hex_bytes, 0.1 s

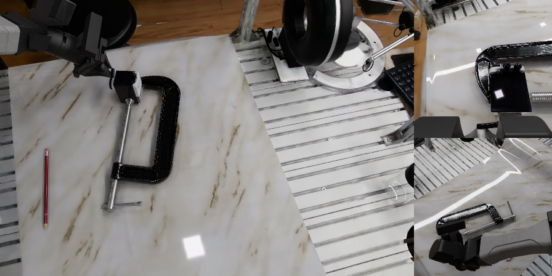R -198 772 564, 78 62 7, -4 16 -99, 9. Camera 819, 6 89 45, 100 -7 0

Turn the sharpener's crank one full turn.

7EC81E80E7F37F27F1EA5
